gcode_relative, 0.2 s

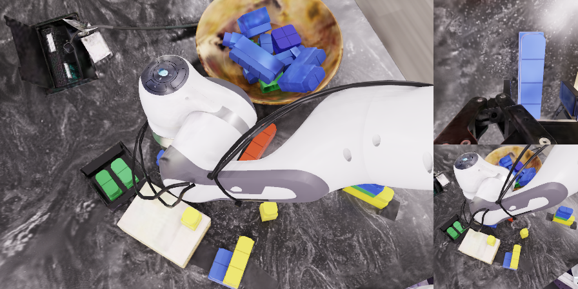R 513 258 71, -1 -1 -100, -54 84 0, 58. Camera 204 358 930, 33 -19 -92, -51 -86 0

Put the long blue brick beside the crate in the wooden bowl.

G91 G1 X0.2 Y-0.4 Z-0.4 A0.0 B0.0 C0.0 S58.1
